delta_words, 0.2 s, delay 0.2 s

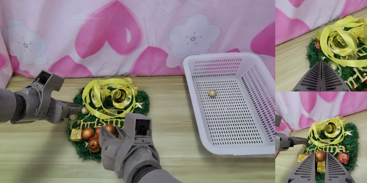R -103 481 177, -43 67 61, 88 45 14, 33. L -235 535 284, 22 88 43, 89 0 -46, 0. Camera 563, -4 84 54, 100 4 0

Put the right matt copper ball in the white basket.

R right 3 up 17 away 3 tipaway 0 close 6 L right 0 tipaway 0
